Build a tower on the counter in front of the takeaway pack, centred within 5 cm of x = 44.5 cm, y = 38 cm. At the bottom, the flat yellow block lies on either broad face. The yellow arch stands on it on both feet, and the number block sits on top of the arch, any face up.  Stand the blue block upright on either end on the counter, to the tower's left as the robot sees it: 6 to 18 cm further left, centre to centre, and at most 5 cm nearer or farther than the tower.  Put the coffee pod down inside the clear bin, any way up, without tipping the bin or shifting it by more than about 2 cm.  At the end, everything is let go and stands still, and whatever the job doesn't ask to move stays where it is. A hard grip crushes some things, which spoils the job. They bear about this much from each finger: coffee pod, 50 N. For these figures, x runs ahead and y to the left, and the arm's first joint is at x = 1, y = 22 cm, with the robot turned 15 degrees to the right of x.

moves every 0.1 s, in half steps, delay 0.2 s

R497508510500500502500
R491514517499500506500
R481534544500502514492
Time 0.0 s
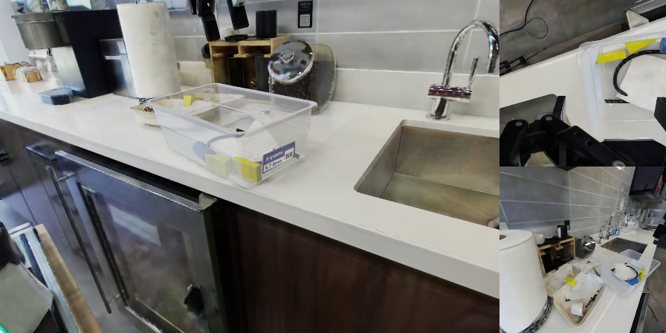C527 R491509370517598488448520583087e386428306

R472552567499504520492
R461570595500506528491
R459580613499506534500
R459586621498508538494
R463588622496508538500
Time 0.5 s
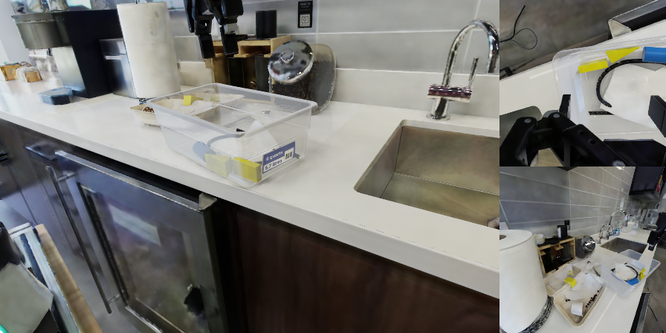C527 R483520382504599488446512584075e394426312

R466594602497508536495
R469598582497506534500
R474596553497506530500
R479590531498506524500
R487568518500504516500
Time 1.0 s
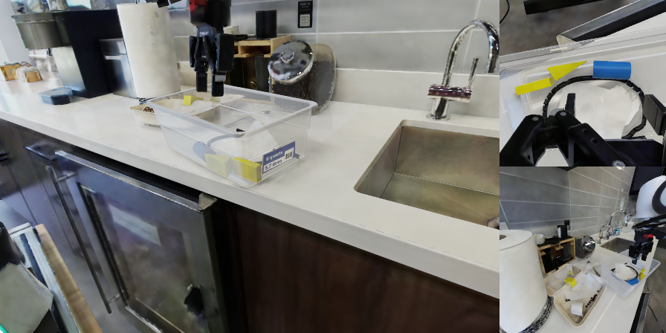C527 R476538395484598486447504585070e408425324

R492546513500502510500
R496522512503502507500
R499506510
R501496508
R503494509
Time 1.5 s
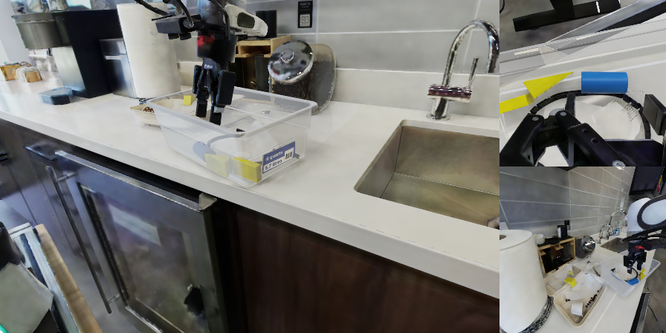C527 R474548396477596485449502586070e416427330

R503494509
R503494509
R503494507
R503494505
R502494502
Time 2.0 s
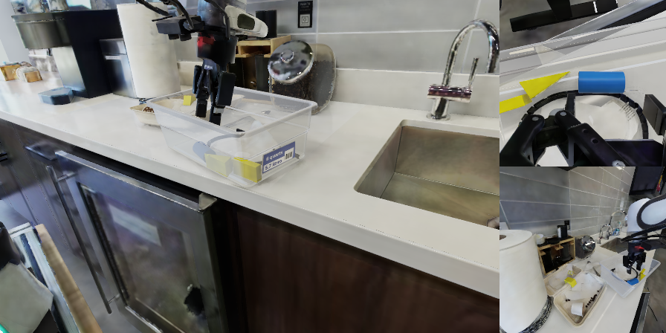C527 R474548397476596486449500586070e416427331

R500496500
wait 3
R496506497498498502500
R494512497
R491530495495500507500
R487548492492500511500
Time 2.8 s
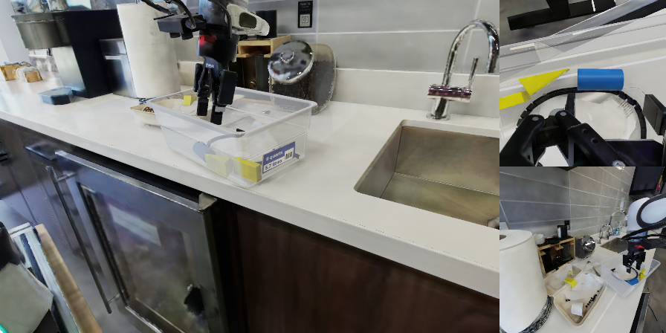C527 R474548397476596487449499586070e417427331

R484566487490500515500
R482578487489500517500
R483574489492500513500
R487566492495500509500
R492550497
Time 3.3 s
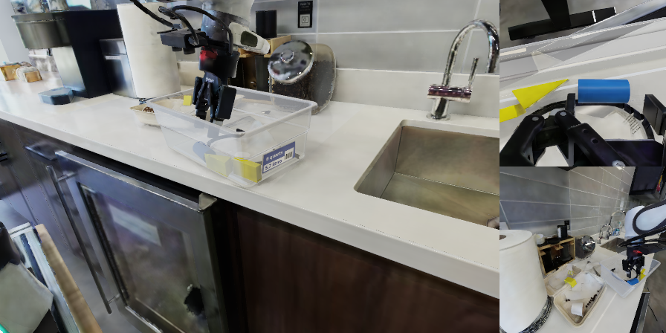C527 R471556395469594482449500586070e421428335

R494538497
R494526497
R494520497
R494516497
R494514497
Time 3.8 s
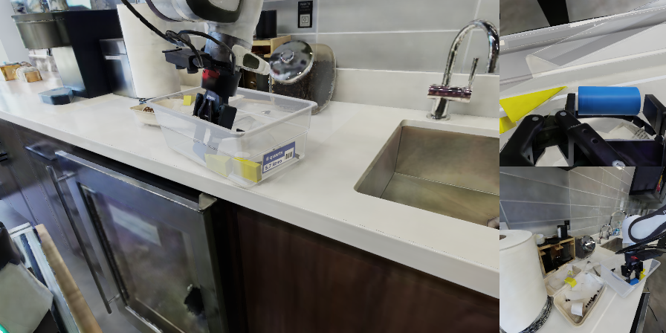C527 R470562395467593481449500586070e424430338

R494512497
R494512497
R496512497
R496508497
R498504500
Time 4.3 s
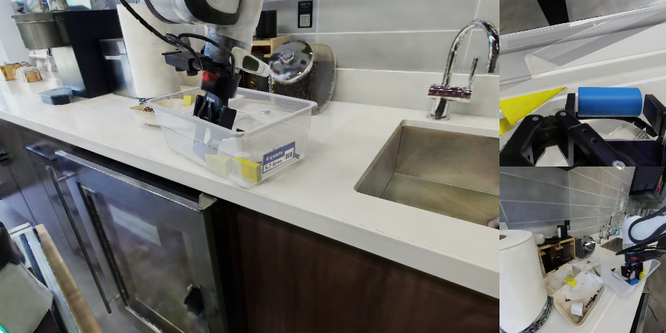C527 R470564394468593481449500586070e425430338

hold
hold
hold
R500498500500500500460
R500498500500500500460
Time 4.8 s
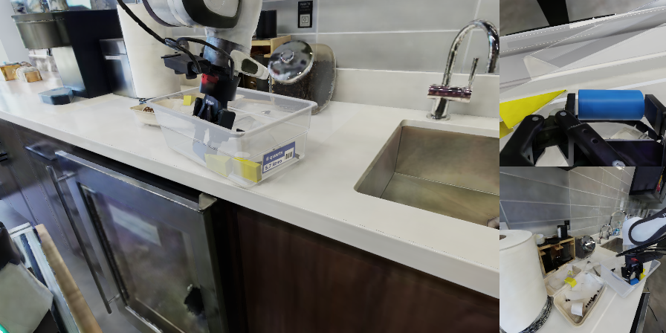C527 R470564394468593481449500586068e425430338

R500498500500500500460
R500498500500500500460
R500498500500500500460
R500498500500500500460
hold
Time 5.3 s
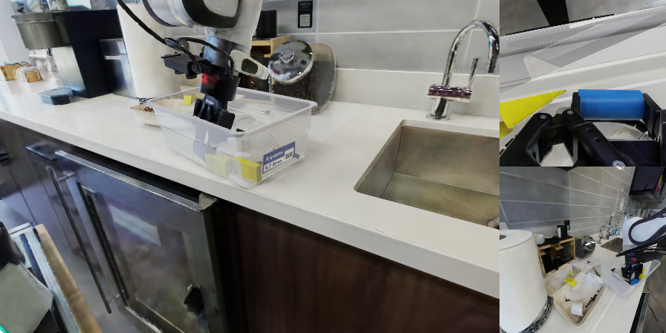C527 R470564394468593481449500586060e424430338

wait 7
R504492503
R506486503
R511462508
R519440511
R526406514
R532382515
R536366516
R538360514
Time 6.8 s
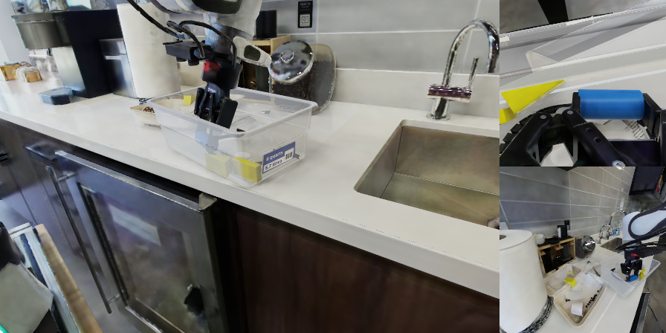C527 R472555397468593482448499586060e422429336

R519372519498496498490
R502386525501492496490
R462416537505482491490
R428436548508472487490
R394454557511466483490
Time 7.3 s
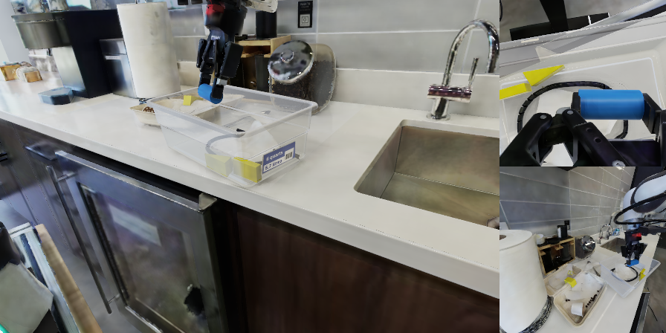C527 R475532403471594484446497584060e417427332

R376466556513462482490
R371482553517462480490
R375494552519464481490
R381516549519464481490
R385532549519466481490
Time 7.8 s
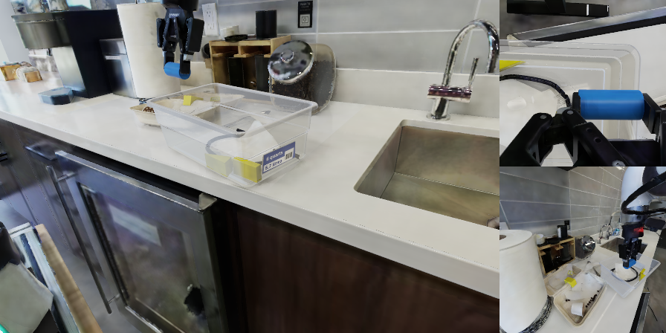C527 R453525417483598487427497568060e407425327

R391552550519468483490
R393564553517468482490
R406580546514474486490
R419592542512478488490
R443610532507488491490
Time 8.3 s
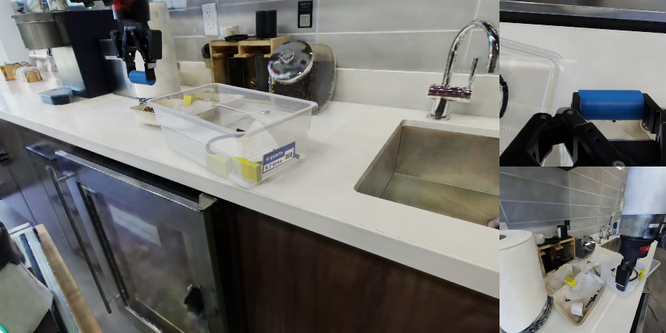C527 R429534429496600497413498549060e401425325

R462628525503494492490
R481630517
R490626515
R496604512
R500584510
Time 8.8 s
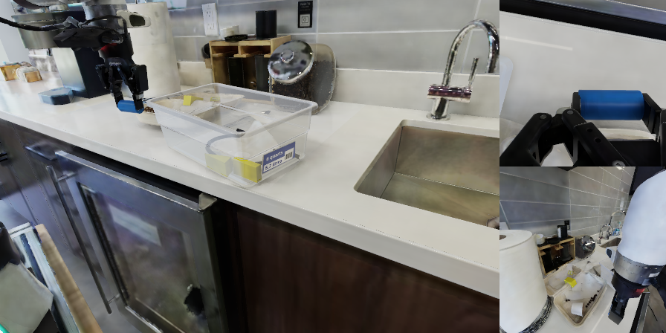C527 R421552433499600500410500544060e403426331

R501560508
R503544507
R503528505
R506520503
R506514501
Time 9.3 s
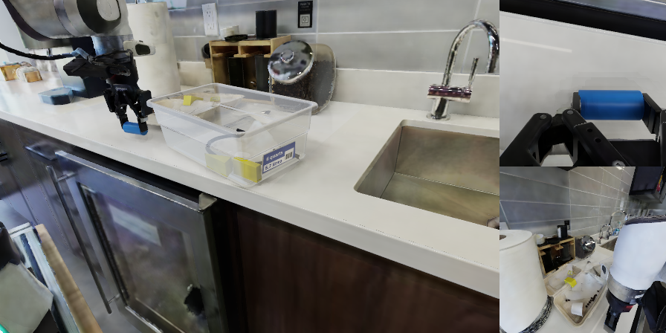C527 R421563434499600499410499544060e408428339

R506510501
R506510501
R506510501
R506510501
R504508501
R502506500
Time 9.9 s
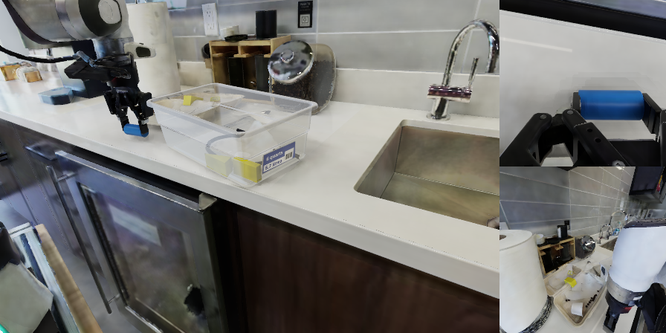C527 R421564434500600500410500545060e409428340

hold
hold
hold
hold
R500498500502500500520
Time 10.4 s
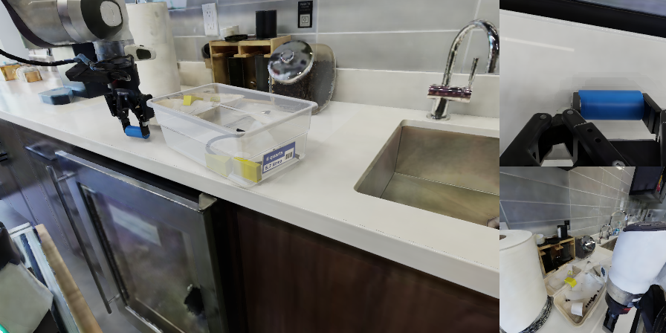C527 R421565434500600499411501545060e409428341

R500498500502500500520
R500498498500500500520
R500498498500500500512
hold
hold
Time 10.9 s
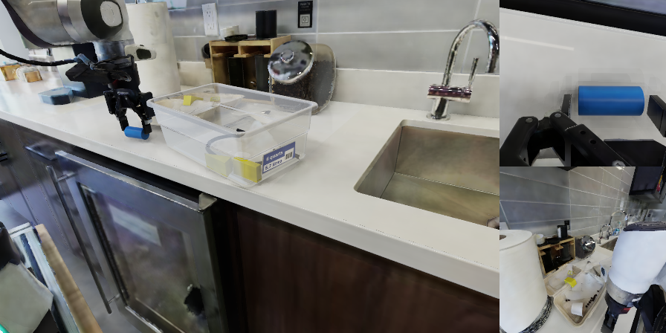C527 R421565434500600500411500545080e409428341

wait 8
R500490498
R498482498
R498464498496494499500
R497450495494490499500
R494442497484476498495
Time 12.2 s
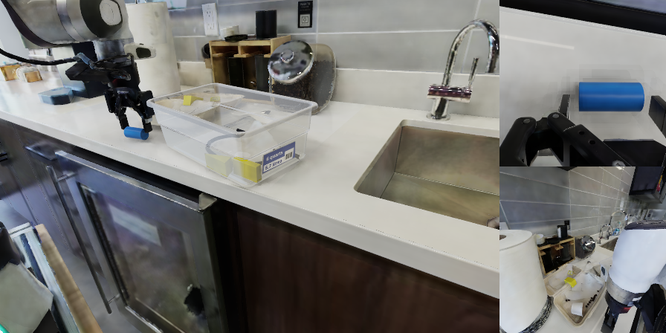C527 R422563434501600500410501544079e408428339

R491440503476464496495
R488452510467448493493
R489466517461436490500
R489482521455428489494
R488494525453424489500
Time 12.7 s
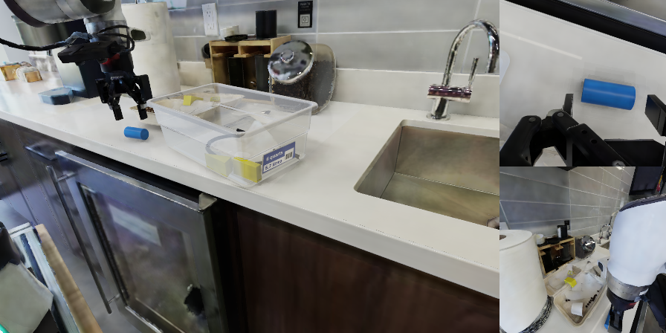C527 R421553431508599488403511523071e407427338

R488502528451422491493
R487506532449422490500
R487508534449424490495
R484510536449424488500
R482514536449424488495
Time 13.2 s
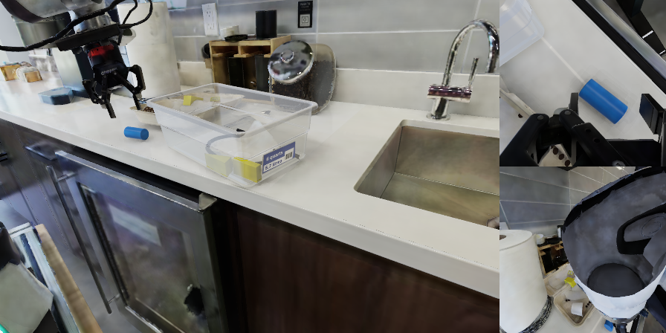C527 R419551431528591469406520472063e409431348

R482518536449424488500
R480518535449426488495
R483520534449426488500
R487524530455436489500
R492526527461446490500
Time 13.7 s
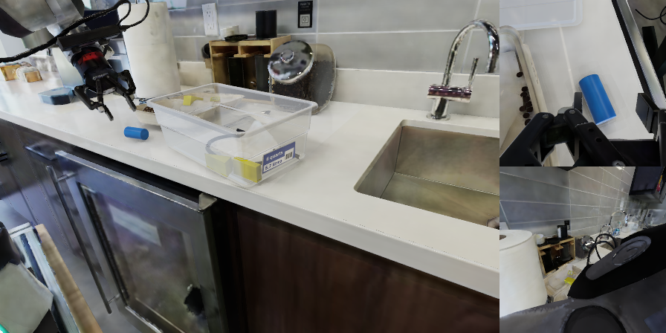C527 R416552434553576463433512427055e410436360

R501532522471462494500
R509538518481476495500
R516540513488486498500
R521542507492492499500
R524544504494496499500
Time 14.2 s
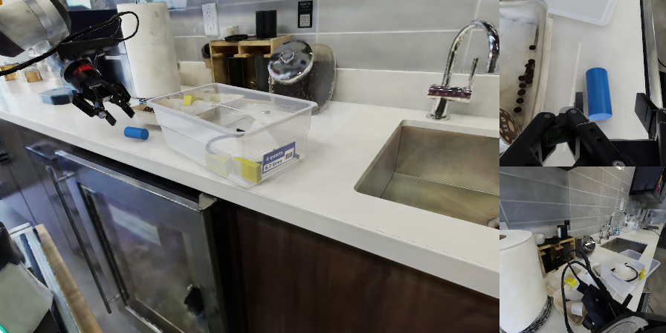C527 R416556435565568466453502412055e409441367

R526544502496496499500
R524544502
R522540503
R516534504
R511528508
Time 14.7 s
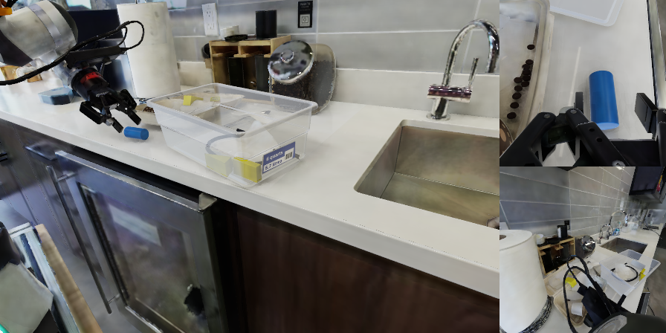C527 R420560433566566465453500412055e410442368

R505524509
R502522510
R502522510
R503520509
R501514506
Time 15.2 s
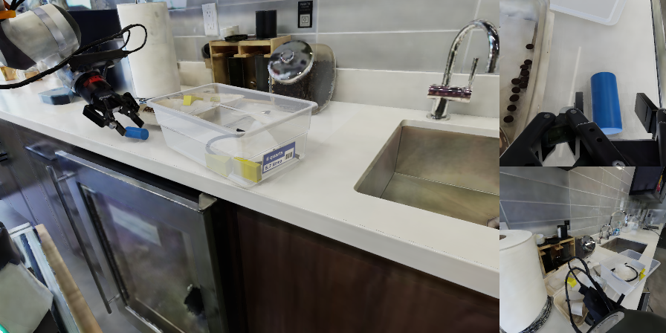C527 R421562433566567466454500411055e411442369

R499508504
R497500504
R495496503
R497494504
R499494504
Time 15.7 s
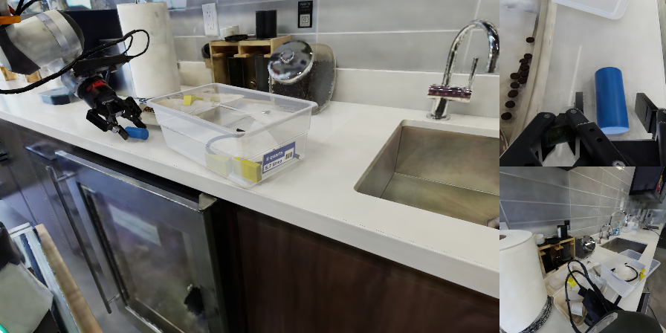C527 R421564433566567466455500411055e411443370

R501494504
R502496502
hold
hold
hold
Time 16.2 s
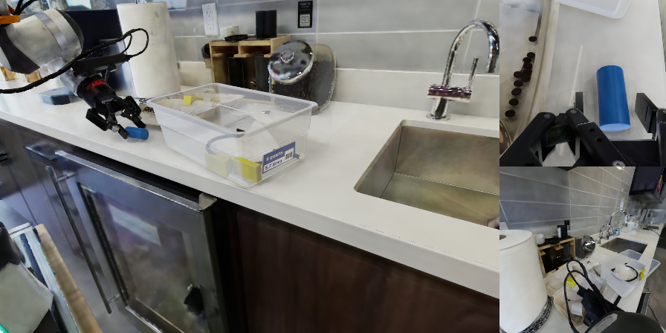C527 R421564434566567467455500411055e411443370

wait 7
R498498498498500500460
R498500498498500502460
R498500500500500502460
R498500500500500502460
R498500500500500502468
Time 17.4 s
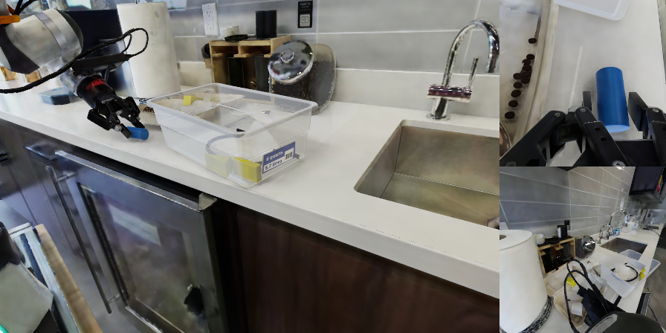C527 R421564434567567466455500411030e411443370

R498500500500500502471
R498500500500500502471
R498500500500500502471
hold
hold
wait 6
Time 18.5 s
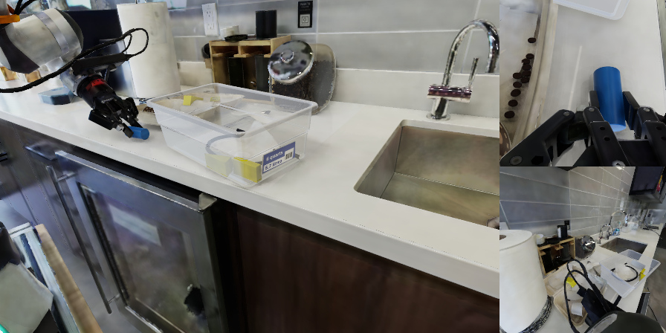C527 R421564434566567466455499411029e411443369

R500494500503500505490
R500486500505500509490
R500474502513500522490
R500462502518500531490
R498456500526500542490
R499452496531498549490
R495460493535498552490
R493468491534498554490
